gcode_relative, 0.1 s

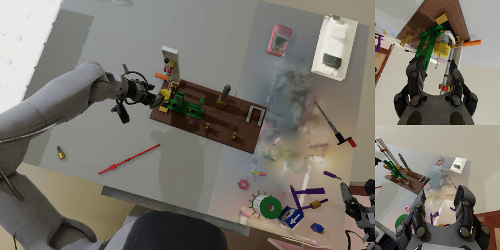R 354 -448 320, 89 37 -26, 38 -92 2, 72. L 505 195 159, 27 -57 -78, 68 68 -27, 57. Camera 242 4 1031, 21 6 -98, 26 -97 0

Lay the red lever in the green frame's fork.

T1 G91 G1 X-0.2 Y-0.1 Z-0.7 A-0.2 B0.2 C0.0 S50.4
T2 G91 G1 X-2.1 Y3.5 Z2.7 A-2.9 B1.7 C2.3 S56.4
